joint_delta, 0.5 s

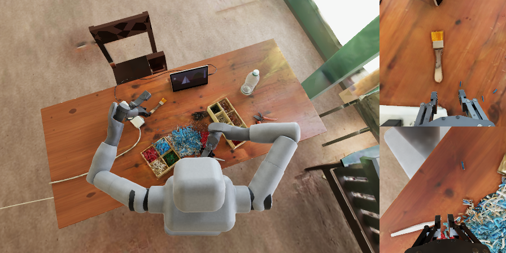R joints 96 34 -121 -114 17 8 57, 223 -62 60, -28 15 -95, 48 88 -1, 12. L joints -34 54 29 -93 -20 63 -50, 502 285 112, 39 -33 -86, -65 -76 0, 37. Camera 17 36 1271, 31 -1 -95, -1 -100 0

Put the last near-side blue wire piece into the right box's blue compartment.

R468390522506500551487499
